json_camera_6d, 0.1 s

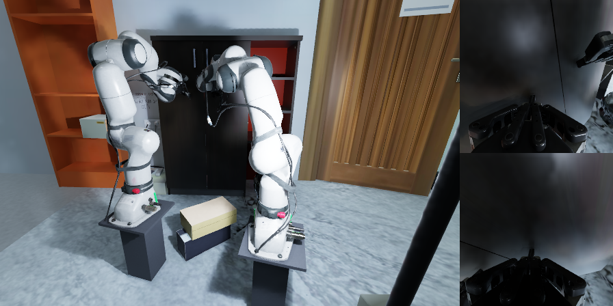R -112 -396 1465, -15 31 94, 86 51 -3, 0. L -282 -398 1474, 45 16 88, 75 48 -46, 1. Camera 921, 1 -94 -33
{"right": {"position": [-0.112, -0.396, 1.465], "rotation": [0.488, -0.802, 0.346, 0.860, 0.510, -0.029], "gripper": 0.000}, "left": {"position": [-0.282, -0.398, 1.474], "rotation": [0.492, -0.865, -0.094, 0.747, 0.476, -0.464], "gripper": 0.001}}

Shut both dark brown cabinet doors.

{"right": {"position": [-0.111, -0.395, 1.462], "rotation": [0.490, -0.801, 0.344, 0.859, 0.512, -0.032], "gripper": 0.000}, "left": {"position": [-0.282, -0.397, 1.470], "rotation": [0.492, -0.865, -0.094, 0.747, 0.476, -0.464], "gripper": 0.000}}
